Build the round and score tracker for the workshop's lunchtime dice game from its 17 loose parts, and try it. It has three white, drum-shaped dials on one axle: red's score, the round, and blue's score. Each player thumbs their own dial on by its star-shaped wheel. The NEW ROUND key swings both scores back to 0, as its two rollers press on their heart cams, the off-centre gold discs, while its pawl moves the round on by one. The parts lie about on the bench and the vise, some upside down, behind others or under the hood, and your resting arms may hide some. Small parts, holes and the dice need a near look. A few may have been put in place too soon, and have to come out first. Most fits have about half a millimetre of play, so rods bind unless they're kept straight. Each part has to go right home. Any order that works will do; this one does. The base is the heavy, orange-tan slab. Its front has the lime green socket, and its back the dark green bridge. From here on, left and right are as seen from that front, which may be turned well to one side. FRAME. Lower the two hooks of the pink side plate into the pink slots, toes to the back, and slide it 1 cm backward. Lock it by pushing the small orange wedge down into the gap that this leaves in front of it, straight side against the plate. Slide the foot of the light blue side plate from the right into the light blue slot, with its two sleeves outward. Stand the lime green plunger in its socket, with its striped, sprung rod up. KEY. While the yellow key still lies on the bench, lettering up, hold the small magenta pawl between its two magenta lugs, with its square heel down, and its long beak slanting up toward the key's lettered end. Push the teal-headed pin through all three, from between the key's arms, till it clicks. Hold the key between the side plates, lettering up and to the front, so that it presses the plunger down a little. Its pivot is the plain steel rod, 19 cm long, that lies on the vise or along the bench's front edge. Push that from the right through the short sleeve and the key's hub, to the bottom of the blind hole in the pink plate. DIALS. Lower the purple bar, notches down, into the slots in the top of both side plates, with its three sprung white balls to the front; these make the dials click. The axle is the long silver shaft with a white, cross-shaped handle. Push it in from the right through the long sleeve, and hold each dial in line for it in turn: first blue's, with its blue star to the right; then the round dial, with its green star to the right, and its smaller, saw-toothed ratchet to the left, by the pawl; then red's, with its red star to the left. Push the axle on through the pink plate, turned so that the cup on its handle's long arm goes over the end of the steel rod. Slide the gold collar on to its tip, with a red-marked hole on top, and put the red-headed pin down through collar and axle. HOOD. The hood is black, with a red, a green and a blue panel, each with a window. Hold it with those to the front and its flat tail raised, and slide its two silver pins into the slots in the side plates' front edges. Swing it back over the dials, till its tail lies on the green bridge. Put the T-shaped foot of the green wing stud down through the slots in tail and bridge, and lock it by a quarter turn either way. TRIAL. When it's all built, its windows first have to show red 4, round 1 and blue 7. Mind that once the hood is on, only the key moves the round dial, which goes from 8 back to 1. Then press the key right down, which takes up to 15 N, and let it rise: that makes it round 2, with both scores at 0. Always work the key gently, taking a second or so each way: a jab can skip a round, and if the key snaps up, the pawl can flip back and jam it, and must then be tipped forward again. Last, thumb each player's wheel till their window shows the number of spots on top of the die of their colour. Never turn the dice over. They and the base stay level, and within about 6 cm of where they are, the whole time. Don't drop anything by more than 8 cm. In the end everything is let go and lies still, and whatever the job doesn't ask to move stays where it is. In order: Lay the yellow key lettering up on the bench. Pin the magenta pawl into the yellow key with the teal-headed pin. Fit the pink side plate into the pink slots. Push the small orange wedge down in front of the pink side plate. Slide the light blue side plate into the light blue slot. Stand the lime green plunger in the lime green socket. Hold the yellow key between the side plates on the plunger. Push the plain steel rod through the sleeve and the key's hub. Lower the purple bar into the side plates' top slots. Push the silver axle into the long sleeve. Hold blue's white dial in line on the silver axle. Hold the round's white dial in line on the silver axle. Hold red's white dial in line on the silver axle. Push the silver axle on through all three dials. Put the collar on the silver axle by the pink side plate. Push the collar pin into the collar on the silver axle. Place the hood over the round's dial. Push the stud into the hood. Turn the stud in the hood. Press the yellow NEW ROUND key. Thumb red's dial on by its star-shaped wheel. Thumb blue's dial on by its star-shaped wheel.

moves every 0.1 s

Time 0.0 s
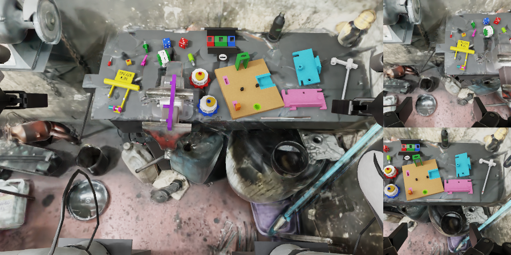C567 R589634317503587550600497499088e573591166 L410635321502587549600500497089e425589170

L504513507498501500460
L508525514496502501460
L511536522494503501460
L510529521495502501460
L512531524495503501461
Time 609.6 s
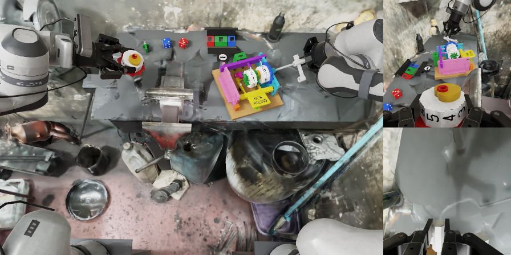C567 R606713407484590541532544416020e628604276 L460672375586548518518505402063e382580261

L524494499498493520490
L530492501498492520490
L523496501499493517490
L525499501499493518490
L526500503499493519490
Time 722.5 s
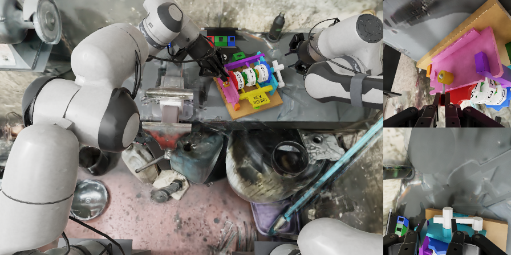C567 R587698396487590542531544416038e616585268 L532706380569560459551500586010e448618303

L501509503
L501510503
L501511503
L501513503
L501513503
L501513503
L501513503
L501513503
L500500500500500500491
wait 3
L500499500
L500498501
L500497502
L500497503
L500497504
L500498504
L500498504
L500498504
L500498504
L500498504
L500498504
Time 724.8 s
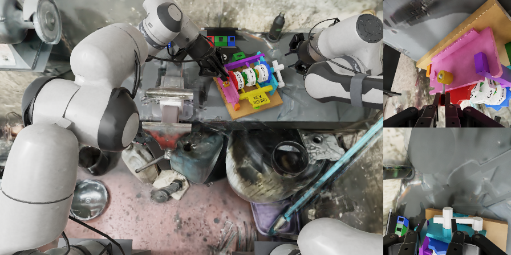C567 R587698396487590542531544416038e616585268 L532706380569560460550500586010e448619304

L500498504
L500498502
hold
hold
hold
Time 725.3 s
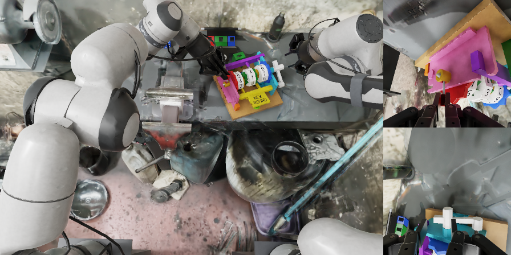C567 R587698396487590542531544416038e616585268 L532705381569560460550500586010e448620304

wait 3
L500501499
L500502499
L500502499
L500503499
L500504499
L500504500
L500505500
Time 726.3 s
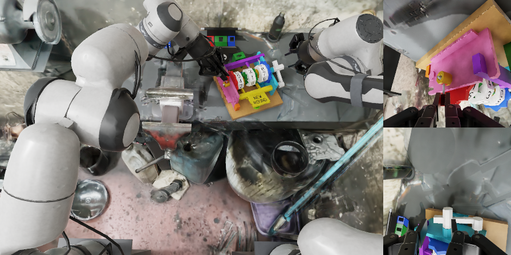C567 R587698396487590542531544416038e616585268 L532706381569560459551501586010e448620304

L500505500
L500506501
L500507501
L500508501
L500508500
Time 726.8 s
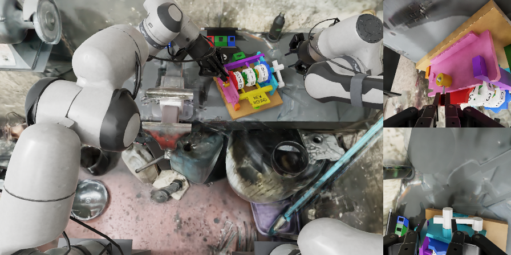C567 R587698396487590542531544416038e616585268 L532707381569560459551501586010e448621304

L500507500
L500506500
L500505500
L500505500
L500504500
L500504500
L500504500
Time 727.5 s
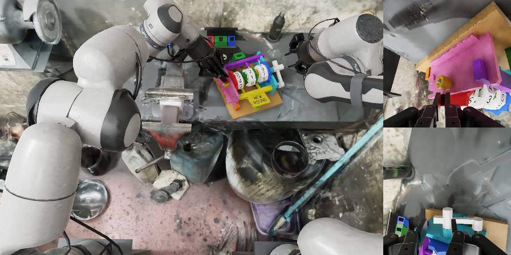C567 R587698396487590542531544416038e616585268 L532708381569560459550501586010e448621304

L500503500
L500503500
L500502501
hold
hold
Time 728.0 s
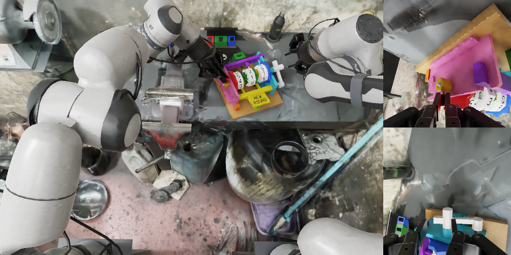C567 R587698396487590542531544416038e616585268 L532709381569560459551501586010e448622305

hold
hold
L501500501
L501501501
L501502501
L501503501
L501503501
L501502501
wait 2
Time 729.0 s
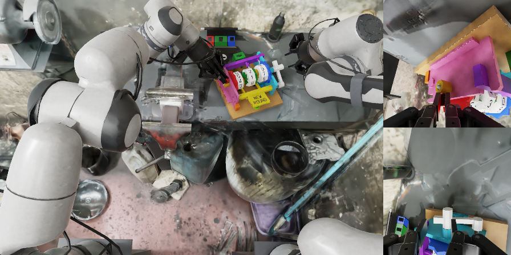C567 R587698396487590542531544416038e616585268 L532710381569560459551501586010e448622305

hold
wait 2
L500500500500500500514
L500500500500500500513
L500500500500500500513
hold
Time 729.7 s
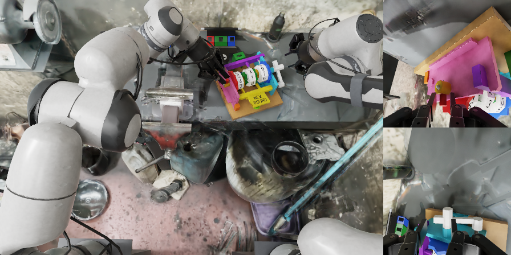C567 R587698396487590542531544416038e616585268 L532710381569560460550500586023e448622305

hold
hold
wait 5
R498485499500500500517 L499498499
R495470498500500500517 L498498500
R494458497500500500514 L497497500
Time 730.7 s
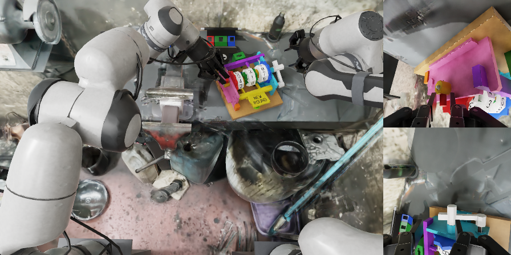C567 R586693396486589543529545416053e616584267 L532710381569560460550500586023e448622305

R497464495 L497497500
R490468497499499498500 L492492503
R482471501498499498500 L486488506
R474470505 L482483509
R480476506 L483484507
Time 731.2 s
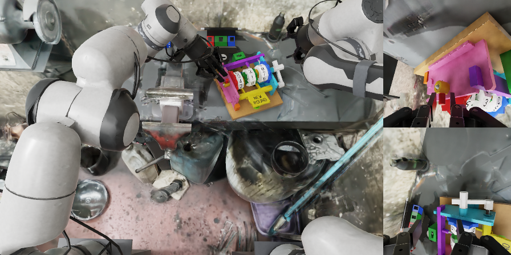C567 R579681396485589543530545416054e612580263 L530709383569560461550500587023e447622305

R477481512499499497500 L484475505
R472487517499498497500 L485467504
R464490521498498498500 L484458504
R473492519 L486464502
R476496521497493496500 L482466501501500495507
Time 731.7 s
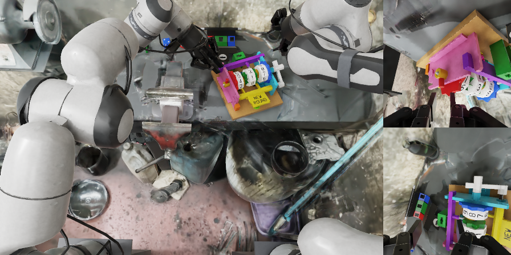C567 R566677400485590541535543417054e607580267 L526700387570560461550497586024e444620305

R479501521495487494500 L478469500504500488507
R479505523495483494500 L474469498506499482506
R478509525495481495500 L473466497507498478500
R480513524496482496500 L473464497508498476500
R482515524496483496500 L475462496509498475500
